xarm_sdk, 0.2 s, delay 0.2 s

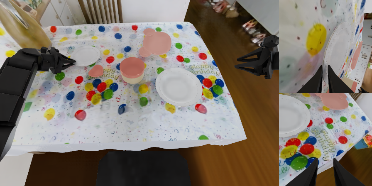R 549 -358 123, 52 57 -64, 85 -44 30, 29. L 660 353 18, 53 -58 -62, 42 -46 79, 10. Base. Camera 215 25 473, 50 0 -86, 0 -100 0
right.set_servo_cartesian([549.3, -358.1, 123.0, 155.0, -45.2, 80.9])
right.set_gripper_position(244)
left.set_servo_cartesian([659.7, 353.4, 18.0, 128.2, 0.3, 42.3])
left.set_gripper_position(82)
base.move(0.0, 0.0, 0.0)

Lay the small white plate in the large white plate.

right.set_servo_cartesian([549.2, -358.1, 123.0, 154.9, -45.2, 80.9])
right.set_gripper_position(254)
left.set_servo_cartesian([661.7, 353.2, 20.8, 127.9, -0.1, 42.2])
left.set_gripper_position(0)
base.move(0.0, 0.1, 0.0)
